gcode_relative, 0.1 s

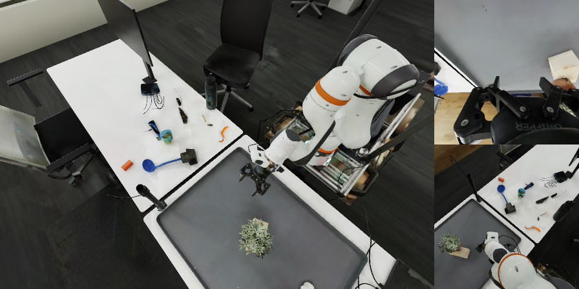R 475 -117 119, 57 -4 -82, 8 100 1, 88. Camera 771 -6 1002, -35 -38 -86, -74 67 0

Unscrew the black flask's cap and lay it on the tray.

G91 G1 X-4.3 Y-13.7 Z3.2 A0.0 B0.5 C-2.9 S87.8
